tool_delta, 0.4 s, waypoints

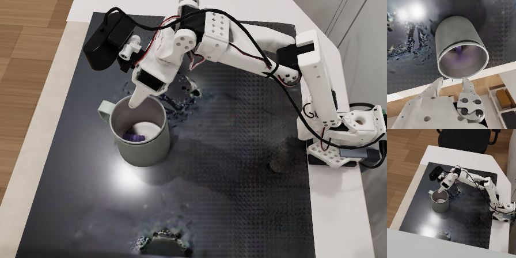R -79 398 262, -46 89 3, -33 -14 -93, 29. Camera 526, 0 89 45, 100 0 0

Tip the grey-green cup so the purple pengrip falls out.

R498488501502502526501
